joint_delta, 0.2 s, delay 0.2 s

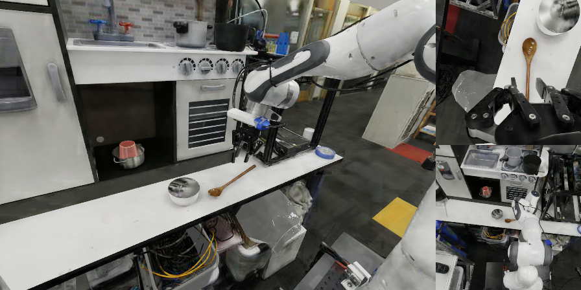R joints -8 7 2 -120 18 122 62, 551 -1 159, -3 28 -96, 98 17 2, 40. Camera 91 537 585, 66 -58 -48, -63 -77 8

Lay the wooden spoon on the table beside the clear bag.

R500490499498485487523499
